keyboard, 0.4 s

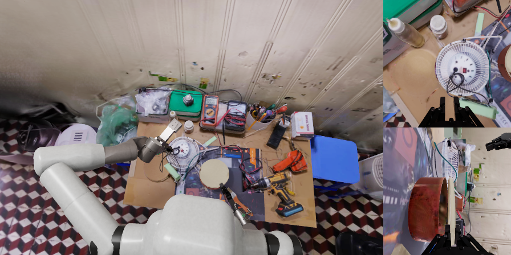R 144 1226 189, -45 12 88, -5 -99 11, 8. L -118 1111 357, 21 92 32, 77 5 -64, 14. Camera 1308, 0 92 38, 100 0 0

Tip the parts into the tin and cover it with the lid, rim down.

R> f1 k3 l2 z13
